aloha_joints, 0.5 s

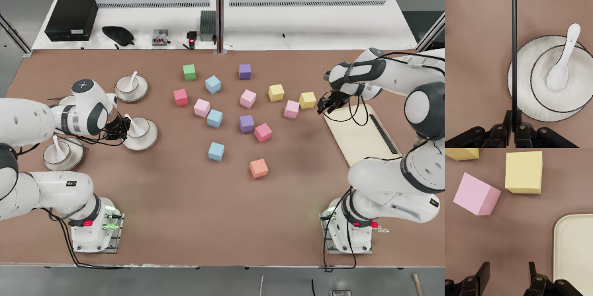R joints -35 -1 35 -145 19 142 -27, 451 -487 135, -3 20 -98, 21 -96 -20, 50. L joints 0 -25 -21 -169 -17 148 -52, 314 429 133, 2 -3 -100, 73 -69 4, 5. Camera -242 -7 1119, 45 0 -89, 0 -100 0
[0.002, -0.428, -0.374, -2.953, -0.305, 2.584, -0.902, 0.06, -0.611, -0.013, 0.619, -2.522, 0.338, 2.474, -0.466, 0.58]

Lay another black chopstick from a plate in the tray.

[-0.090, -0.315, -0.441, -2.878, -0.356, 2.685, -0.929, 0.01, -0.550, 0.005, 0.663, -2.481, 0.390, 2.449, -0.348, 0.59]
